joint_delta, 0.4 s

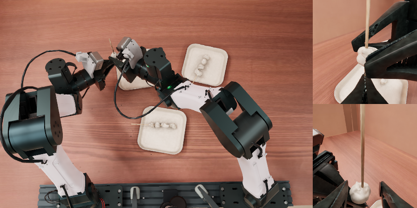R joints 41 124 70 43 -15 -3, 427 162 150, 56 81 -19, 82 -57 0, 39. L joints 10 115 42 54 63 17, 421 174 113, 58 -80 -14, -81 -58 2, 1. Camera 19 28 894, 31 1 -95, -2 -100 -2

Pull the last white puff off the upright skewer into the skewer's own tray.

R500498504488496498495 L500500500500500500499
